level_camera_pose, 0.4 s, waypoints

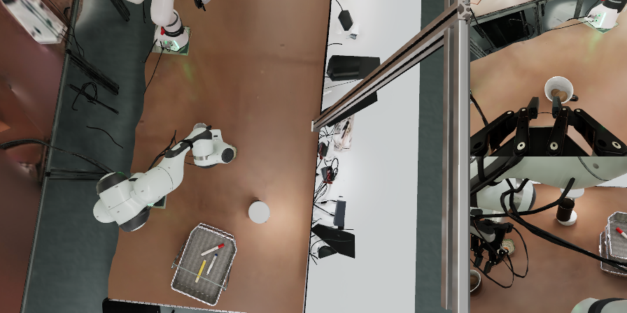R -191 1373 241, -47 79 40, 63 -2 77, 24. Camera 1531, 0 100 10, 100 0 0
R452843310453579540563498577024

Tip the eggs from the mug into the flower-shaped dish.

R450843310453579539561497579025
